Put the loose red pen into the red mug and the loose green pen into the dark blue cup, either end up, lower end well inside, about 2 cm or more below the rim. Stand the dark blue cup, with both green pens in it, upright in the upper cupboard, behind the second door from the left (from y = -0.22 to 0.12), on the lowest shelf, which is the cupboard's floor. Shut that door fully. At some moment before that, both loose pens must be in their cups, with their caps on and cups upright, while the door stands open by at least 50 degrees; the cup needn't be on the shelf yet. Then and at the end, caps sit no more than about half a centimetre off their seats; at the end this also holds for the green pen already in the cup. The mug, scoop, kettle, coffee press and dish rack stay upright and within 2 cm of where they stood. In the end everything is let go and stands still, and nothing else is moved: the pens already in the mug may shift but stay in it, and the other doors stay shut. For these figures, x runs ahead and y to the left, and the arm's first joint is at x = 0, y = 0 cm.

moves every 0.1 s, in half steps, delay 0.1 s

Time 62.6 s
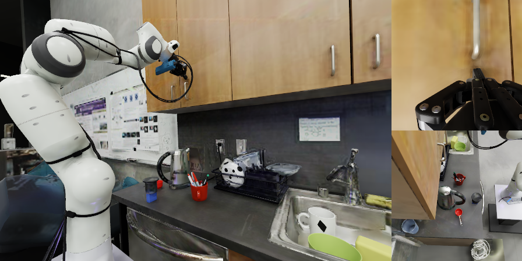C501 R487422492552548571419501559007e398452359

R443494424503502500540
R434500408501500501540
R431510403501500504540
R446518427500498506540
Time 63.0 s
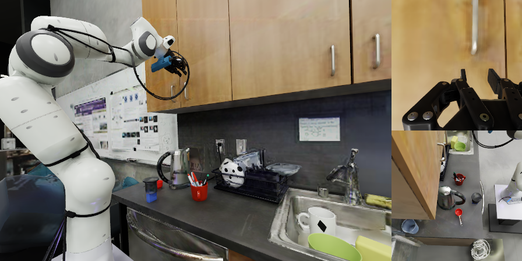C501 R482419485554546571420502560044e394454354

R465524456500498506540
R481526480500496506530
R489524494500496506521
R493520498501496507512
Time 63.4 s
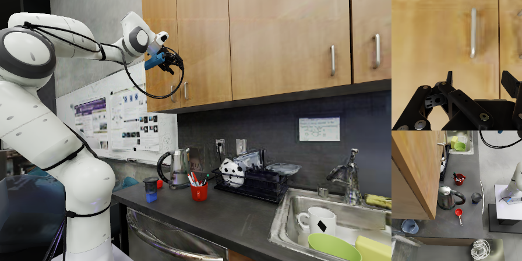C501 R478419478555546570420502560081e389456349

R492514500501496507500
R490512498501496507500
R490510498501496504500
R490510498501496504500
R490510498501496504500
R490510498501496504500
R490510498501496504500
R490510498501496504500
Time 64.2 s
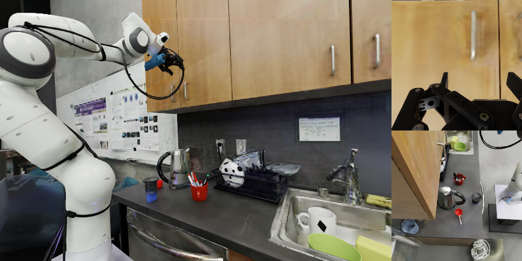C501 R478420478554547570420502560088e389456348

R492506497
R494504497
R497502497
hold
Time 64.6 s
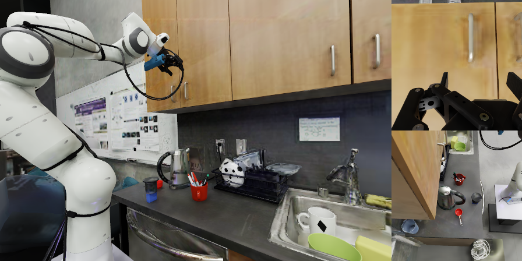C501 R477421478553547571420500560088e389457347

hold
hold
hold
hold
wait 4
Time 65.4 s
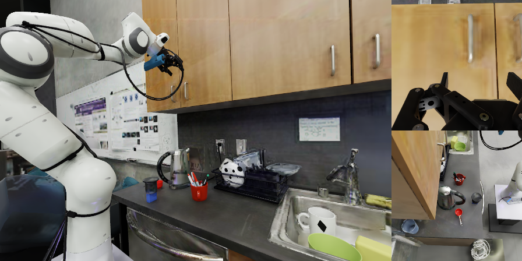C501 R476421478552547571419500559088e389457347

hold
hold
hold
hold
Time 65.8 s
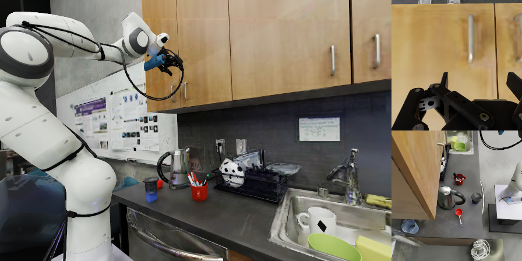C501 R476421478552547571419500559088e389457347

done
